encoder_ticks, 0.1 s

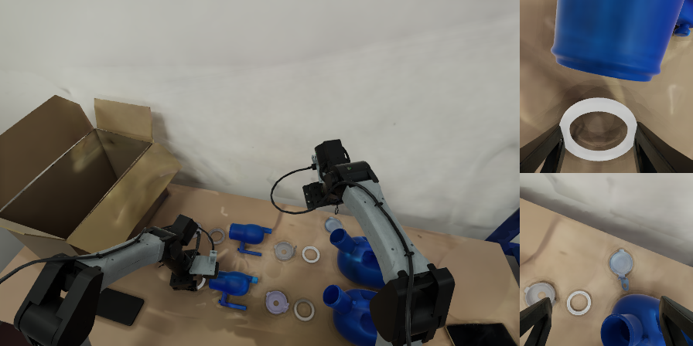R joints 13 108 111 -65 11 0, 452 -242 240, 49 -9 -87, 12 -98 17, 86. L joints -22 107 65 -43 12 65, 302 148 30, 1 -22 -97, -100 -3 0, 56. Camera -42 -52 864, 69 0 -73, 0 -100 0
2190,3278,3306,1314,2171,2050,86,1793,3261,2789,1556,2180,2792,56

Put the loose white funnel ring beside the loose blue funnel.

2255,3447,3416,1206,2311,2412,87,1797,3262,2767,1587,2202,2799,69
